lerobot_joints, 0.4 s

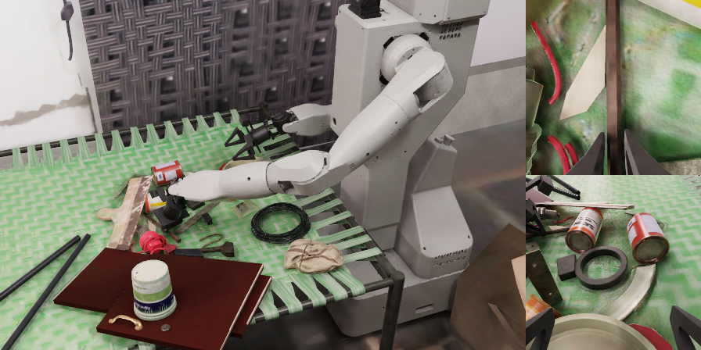R joints 32 -4 -3 127 -4 -27 0, 437 -252 128, 93 -1 -38, -1 -100 2, 89. L joints 60 13 -85 -48 31 35 32, 731 -62 3, 23 -36 -91, -93 -36 -9, 16. Camera 980 1557 1314, -28 -77 -56, -94 34 0
{"right_j1.pos": 31.9, "right_j2.pos": -3.6, "right_j3.pos": -3.1, "right_j4.pos": 126.5, "right_j5.pos": -3.5, "right_j6.pos": -26.7, "right_j7.pos": 0.3, "right_grip.pos": 99, "left_j1.pos": 60.1, "left_j2.pos": 12.7, "left_j3.pos": -85.4, "left_j4.pos": -48.3, "left_j5.pos": 31.3, "left_j6.pos": 35.0, "left_j7.pos": 32.4, "left_grip.pos": 18}

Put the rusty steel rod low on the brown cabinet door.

{"right_j1.pos": 31.9, "right_j2.pos": -3.6, "right_j3.pos": -3.1, "right_j4.pos": 126.5, "right_j5.pos": -3.5, "right_j6.pos": -26.7, "right_j7.pos": 0.3, "right_grip.pos": 99, "left_j1.pos": 60.4, "left_j2.pos": 14.1, "left_j3.pos": -85.1, "left_j4.pos": -50.6, "left_j5.pos": 31.5, "left_j6.pos": 36.7, "left_j7.pos": 32.0, "left_grip.pos": 0}
